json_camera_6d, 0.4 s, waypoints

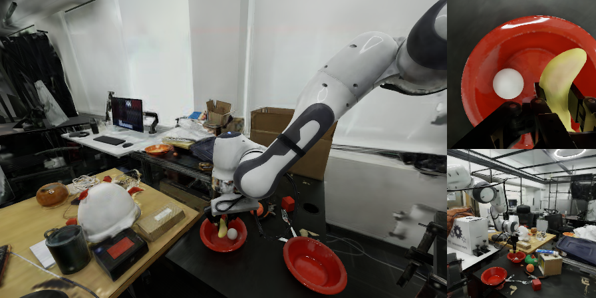R -4 276 593, -5 93 37, -97 4 -24, 26. Camera 563, 1 -93 -36
{"arm": {"position": [-0.004, 0.276, 0.593], "rotation": [0.243, 0.369, -0.897, -0.969, 0.043, -0.244], "gripper": 0.026}}

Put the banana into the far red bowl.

{"arm": {"position": [-0.017, 0.302, 0.621], "rotation": [0.291, 0.372, -0.881, -0.956, 0.077, -0.283], "gripper": 0.005}}
